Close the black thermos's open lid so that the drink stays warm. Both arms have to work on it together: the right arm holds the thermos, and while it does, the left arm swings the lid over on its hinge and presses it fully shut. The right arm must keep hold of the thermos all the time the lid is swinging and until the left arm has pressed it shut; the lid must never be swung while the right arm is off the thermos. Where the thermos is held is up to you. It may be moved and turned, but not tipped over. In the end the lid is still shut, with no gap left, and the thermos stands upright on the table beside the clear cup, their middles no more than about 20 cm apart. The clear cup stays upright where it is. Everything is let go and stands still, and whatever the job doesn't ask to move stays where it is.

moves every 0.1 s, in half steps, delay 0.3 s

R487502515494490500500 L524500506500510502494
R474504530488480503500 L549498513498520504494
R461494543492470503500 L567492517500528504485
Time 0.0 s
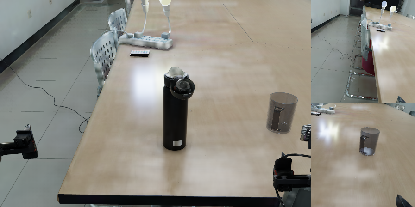C527 R575597394508513599600494493089 L423590407503504600599488497088

R455484549498466502500 L573486519504528504489
R463482539502472500500 L557478514508522503494
R461482541506470500500 L557476516508522503489
R457488547504468502500 L565478518506526504489
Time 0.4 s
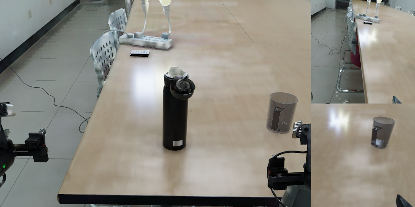C527 R571601399496524597600497505089 L433592409517509598598490484076

R461486541504472502500 L559480514506524504493
R459482543508470501500 L561478514508526501488
R453488549508466501500 L569480517506528502489
R459490541508470499500 L561482514506526502493
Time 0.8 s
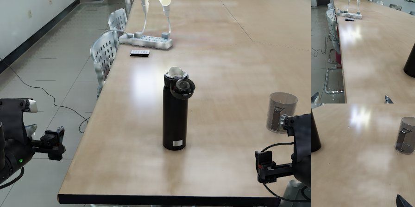C527 R564602406478527594597500523089 L444592412531510594595492469063

R457486541512470501500 L563478514506526502489
R453490545510466503500 L571482517504528504489
R459490539510472503500 L561484514504526504493
R457490539512470503500 L561484512504526502488
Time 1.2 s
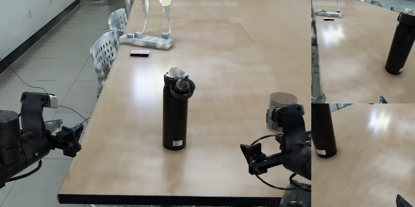C527 R557602415461525588592501540089 L455591415545511588589494455050

R451494544512468505500 L571486515504530502489
R458494537510472503500 L563488512504526502494
R456492535510470505500 L563486512504528502489
R453494541511468507500 L571486513504530504489
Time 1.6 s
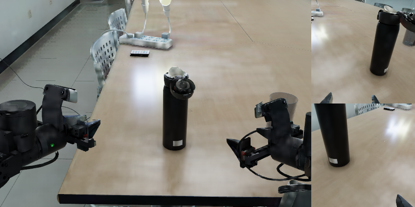C527 R549603423445521581583503556089 L466590418558513580581495442035

R458496533511472507500 L561488510504526504493
R458494533511472507500 L561490510504526502488
R456496535509472509500 L561492512502526502489
R458498533509474509500 L559490510502526502494
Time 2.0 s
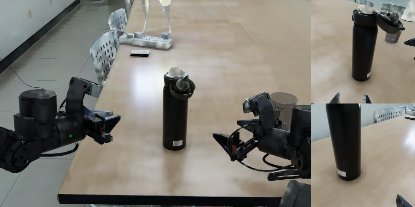C527 R541604431430515570571503570089 L479590421571514569570497429022

R473496516506482506500 L536492503502518502500
R479494513504486504500 L530496502502514502489
R479494515504486504500 L530498502502514502489
R479498515502486506500 L530496504500514502500
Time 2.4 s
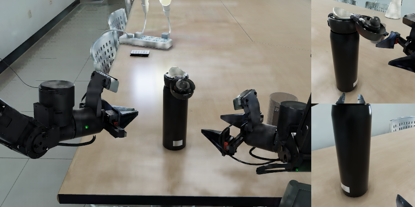C527 R534604438420508559560503580089 L489589423580515559560498420011

R483496511504488504500 L524496502500512502500
R485496509504490504500 L520496501500510502500
R484496507502490504500 L520498501502510502500
R486498507502492504500 L520498501502510502500
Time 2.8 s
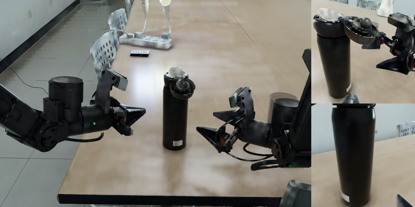C527 R531604442416505553553503584089 L493589425583516553554498416000

R486496507502492502500 L518496501502510500500
R488496507502492502500 L516496501500508500500
R492496503502494502500 L510496499500506500500
R496498498 L506496498
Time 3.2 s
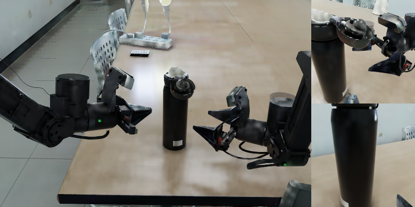C527 R529605444413502549549503587089 L497589425585517549550499413000

R498496498 L504496496
R498496498 L504496498
R498496498 L502496498
R498496498 L502494498
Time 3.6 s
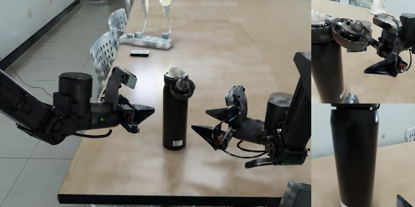C527 R528605444412501547547503588089 L498589425586517547548498412000

R498496498 L502496498
hold
hold
hold
R473498516500490500500
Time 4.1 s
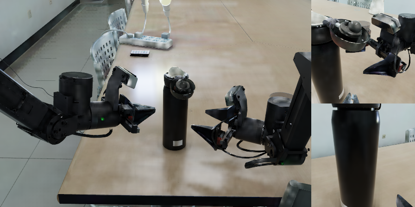C527 R528604444412501547547503588089 L498589425587517546547498412000

R452496529500480500500
R444504530496478500500
R469512516494486498500
R475510512494488498500
R473506510496486500500
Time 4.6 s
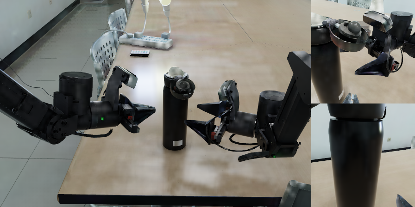C527 R522602448408500540540501592089 L498589425587517546547499412000

R471508510498486500500
R474508506498486498500
R480508507496490498500
R484506507496492500500
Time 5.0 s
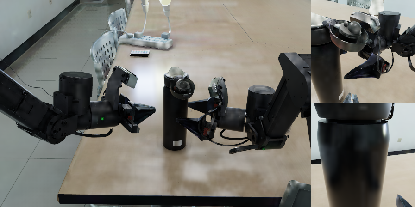C527 R516603451405500531531502595089 L498589425587517546547499412000

R490508503
R490508501498494500500
R488504503498494498500
R484506503498494498500
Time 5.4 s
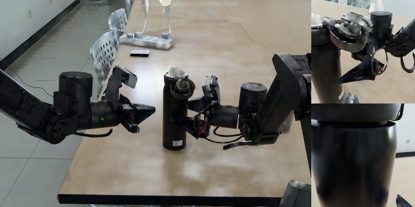C527 R512603452403500525525502597089 L498589425587517546547499412000

R488506503
R494508502498498500460
R500508502498498500460
R500506500498498500460
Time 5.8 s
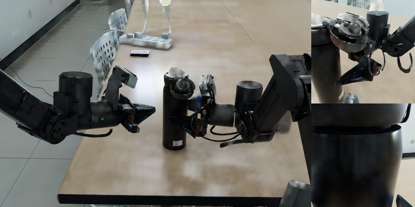C527 R510603452402500521521503598089 L498588425587517546547499412000

R500504500498500500460
R502504500498500500460
R500504500498500500460
R500504500
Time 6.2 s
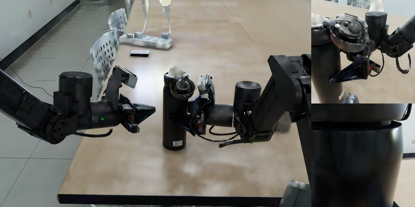C527 R510603453402500521521503598065 L498588425587517546547499412000

R500504500
hold
hold
hold
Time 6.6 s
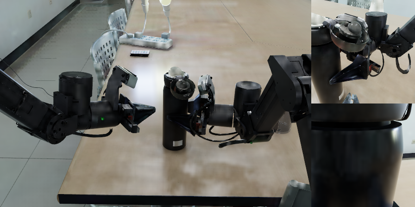C527 R510603453402500521521503598065 L498588425587517546547499412000

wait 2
L525508516502504498500
L548516531504506494500
L542516527504504494500
L546506525505502492500
L558500530505500492500
L556506530503498492500
L544486521500496496500
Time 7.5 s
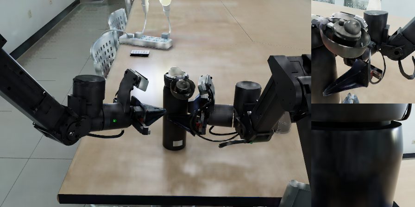C527 R510603453402500520520503598065 L506591429589515544544500410000

L537466513
L524444504498496502500
L512438493494496506500
L502426496495498510500
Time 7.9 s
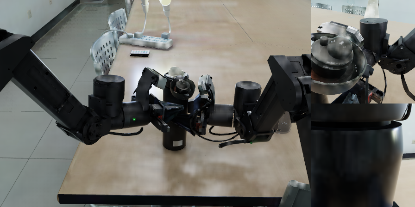C527 R510603453402500520520503598065 L516590433590511543543500410000

L498420506495498512500
L492432527491498517500
L487446543489496521500
L480472562488496523500
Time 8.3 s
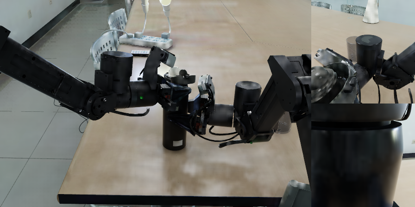C527 R510603453402500521521503598065 L519578432589515542543499410000

L481492570488498523500
L485514549489498517500
L487524541489498515500
L489524541491500515500
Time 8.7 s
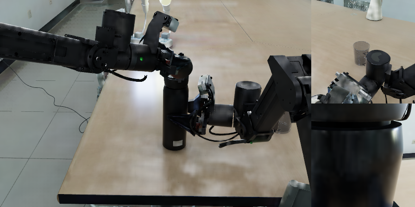C527 R510603453402500520520503598065 L518565441587526542544500410000

L491522539491500515500
L488528533495498510500
L493530521496500506500
L495528516496500504500
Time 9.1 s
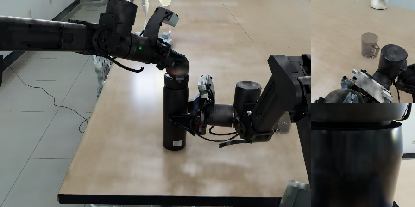C527 R510603453402500520520503598065 L516567449584536541544499410000

L497518510
L498514506
L500514502
L500518502
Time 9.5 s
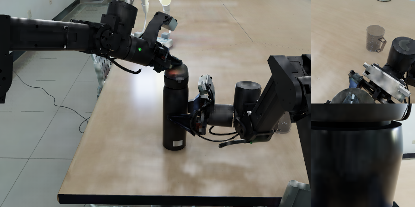C527 R510603453402500520520503598065 L515571453582540540544499410000

L500522502
L500522502
L500516502
L498514502
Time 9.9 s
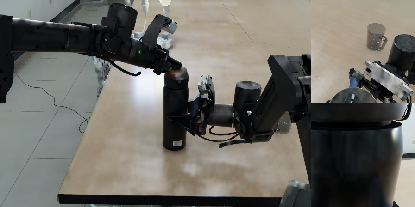C527 R510603453402500520520503598065 L515573453582540540544499410000

L498514502
L498514502
L498514502
L498512502
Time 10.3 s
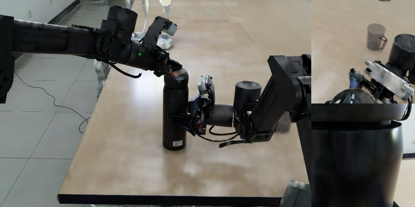C527 R510603453402500520520503598065 L515574453583539540544499410000

L498512500
L498512500
L498512500
L498510500
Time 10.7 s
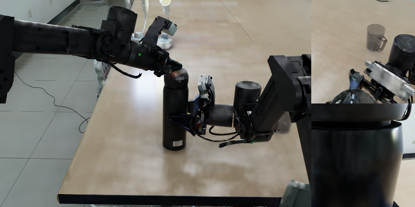C527 R510603453402500520520503598065 L515574453583539540544499410000

L498510500
L498510498
L498510498
L498508500
L498508500
L498508498
L498506500
L498506500
L498506500
L498506500
L498506500
L498506500
L498506500
L498506500
L498506500
L498506500
L496482498
L492458497
R512490499500504500490 L469448484
R524480498500510500490 L450438475508502493500
R522478498500508500490 L456436479511502491500
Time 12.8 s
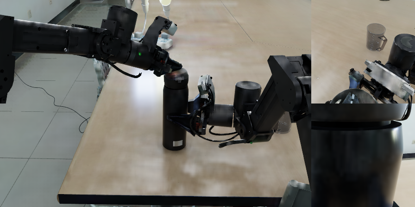C527 R510603453402500520520503598065 L515574453582541540544498410000

R546474501502516500490 L462430479517506485500
R568468501506526500490 L460424471521508481500
R571464505508528499490 L466420472523508478500
R575462511512532501490 L467420480525506478500
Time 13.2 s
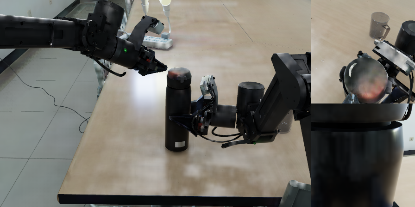C527 R512603451403502524525506597065 L505574450579547540548495412000

R577462509516534501490 L468426478525508478500
R569460507518530499490 L475430482523508480500
R573460511518532499490 L483430483523508480500
R577460509518532499490 L485434483523508482500
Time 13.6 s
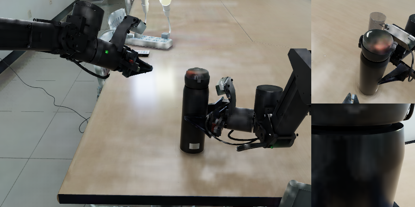C527 R524603449408504539539510592065 L496572445581543540547494412000

R571460507520528499490 L487436487523508482500
R575460509520532497490 L500434494523506484500
R577460507520534497490 L508436497521508487500
R571458507520530497490 L510438497521506488500
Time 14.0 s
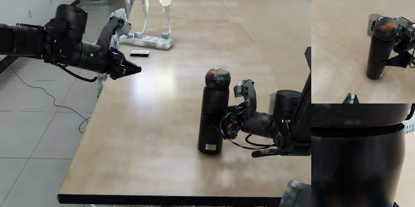C527 R536603449416505554554511583065 L490571442582540541547493412000

R571462511520530497490 L512438497519506489500
R567466509520528495490 L510438499519506489500
R565468508520526495490 L510440499519506489500
R555470508518522495490 L510450499517506491500
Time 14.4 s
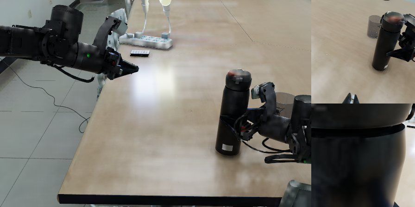C527 R548603448427506568568510573065 L489570442583538541547493412000

R545474509518520495490 L506468500512504493500
R539478509516518495490 L502484500506502496500
R537482509516516495490 L502492500
R535484510514514495490
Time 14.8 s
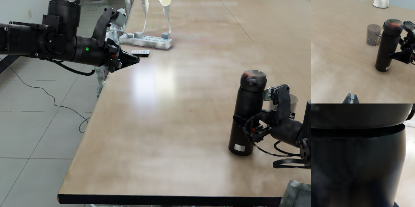C527 R556603447435505576576509565065 L489564442585532542545498411000

R533486510512514495490
R529488510510514495490
R525492510510512495490
R521498511510510495490
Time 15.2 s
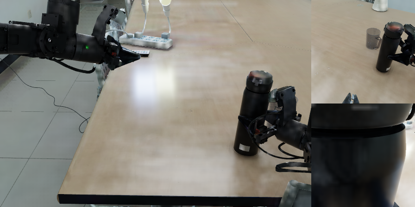C527 R560603447438503579579506561065 L490563442586530542544499410000

R521502511508510495490
R521502509506510496490
R521500509504510496490
R521500509504510498490
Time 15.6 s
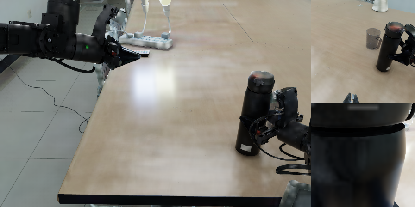C527 R561603447439501580580505560065 L490563442586530542544499410000

R521500509502510498490
R519500509502510496490
R519502509502510496490
R519500509502508496490
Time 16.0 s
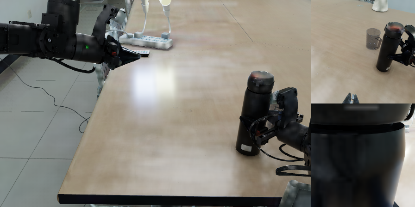C527 R561603447439501580580504560065 L490563442586530542544499410000

R517500509502508498490
R517500507502508498490
R515500507502508498490
R514500505502506498490
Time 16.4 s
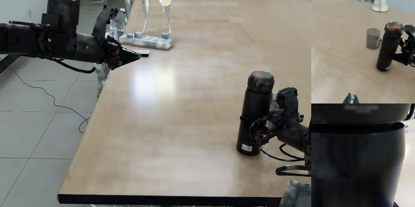C527 R561603447440501580580504560065 L490563442586530542544499410000

R512500505502506498490
R510500505502506498490
R510500505
R508500503
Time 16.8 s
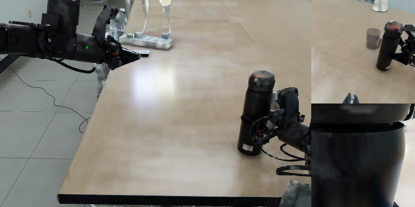C527 R562603448441501581581503559065 L490563442586530542544499410000

R506500502
hold
hold
hold
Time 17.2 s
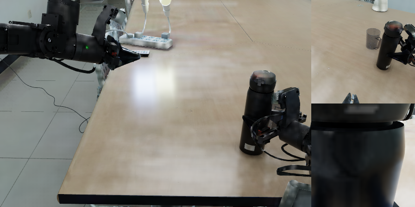C527 R563603448443501582582502557065 L490563442586530542544499410000

R500500500500500500524
R500500500500500500524
R498498500500498500520
R484472499512492499500
R484470497512490497500
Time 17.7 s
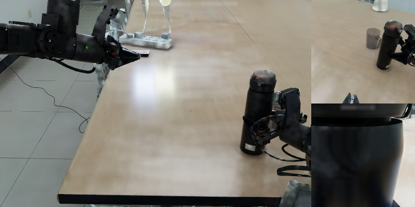C527 R564606448445503583583504555075 L490563442586530542544499410000

R488478497508494499500
R492488499504496500500
R503492488
R514492477
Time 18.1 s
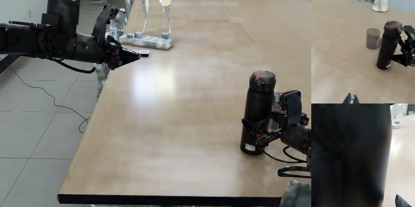C527 R565605448445503583583504555087 L490563442586530542544499410000

R527486460
R535484453
R531484456
R523486462
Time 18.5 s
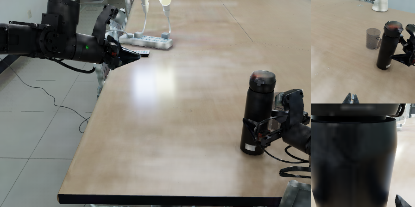C527 R565603445444502583583503556087 L490563442586530542544499410000

R518488471
R516490477
R513494481
R511498483
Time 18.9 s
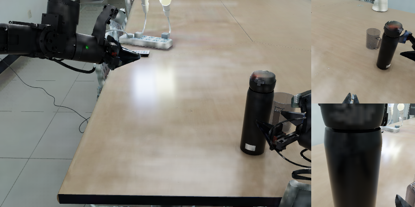C527 R571600438444501583583502556087 L490563442586530542544499410000

R509498485
R509498487
R509498487
R509500487
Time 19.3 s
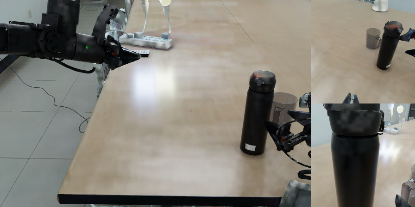C527 R573598435443500582582501557087 L490563442586530542544499410000

R505502492
R502504496
R502504498
R502504498
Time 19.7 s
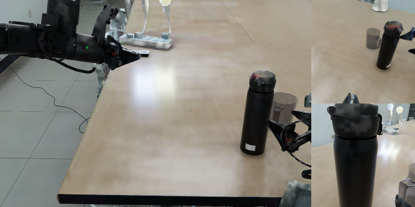C527 R575597433443500582582501557087 L490563442586530542544499410000

R502504498
hold
hold
hold
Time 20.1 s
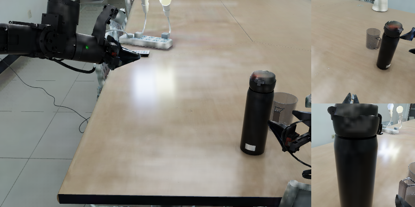C527 R575597432443500582582502557087 L490563442586530542544499410000

hold
hold
hold
hold
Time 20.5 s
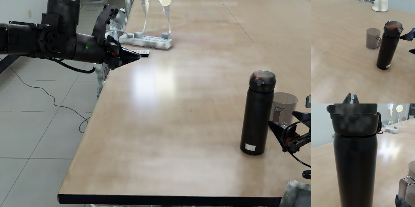C527 R575597432444501583583503556087 L490563442586530542544499410000

hold
hold
hold
hold
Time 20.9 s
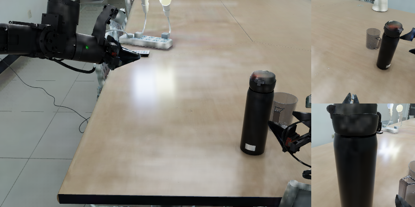C527 R575597432444501583583503556087 L490563442586530542544499410000

hold
hold
hold
hold
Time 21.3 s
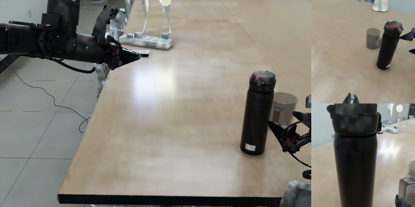C527 R575597432444501583583503556087 L490563442586530542544499410000

done
